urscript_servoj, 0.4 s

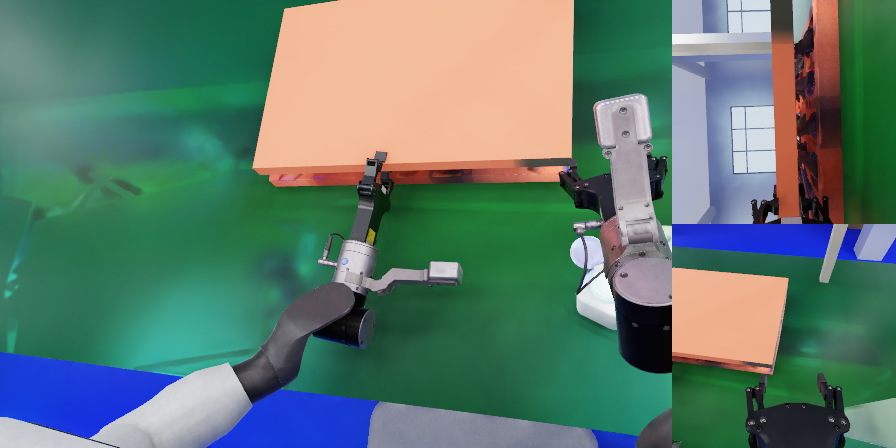R joints -7 18 0 -125 24 60 -8, 470 -235 179, 82 10 -57, 13 -99 2, 71. L joints -16 20 58 -73 46 34 30, 534 84 70, 99 -15 1, 1 0 -100, 26. Camera 147 -204 863, 31 39 -87, 14 -92 -36
servoj([-0.1171, 0.3226, -0.0004, -2.1856, 0.4272, 1.0543, -0.1411]) # right
rq_move(0) # right
servoj([-0.2730, 0.3574, 1.0145, -1.2742, 0.8101, 0.5917, 0.5183]) # left
rq_move(160) # left

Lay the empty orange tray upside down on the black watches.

servoj([-0.2714, 0.3556, 1.0118, -1.2712, 0.8071, 0.5868, 0.5203]) # left
rq_move(89) # left
